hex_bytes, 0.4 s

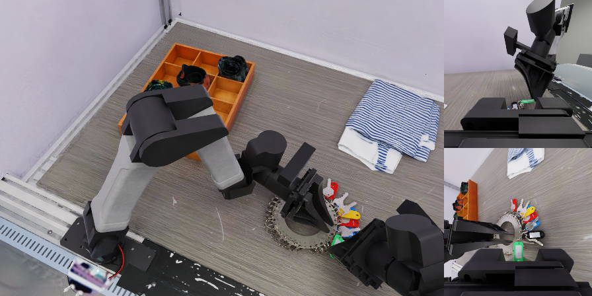R 230 655 209, -17 74 65, 71 55 -44, 18. L 225 664 272, 79 6 -61, -61 -1 -79, 16. Camera 719, 1 82 57, 100 -1 0

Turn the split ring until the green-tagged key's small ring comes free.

800800800800800800FFF7F98097FC7F28057FAC77
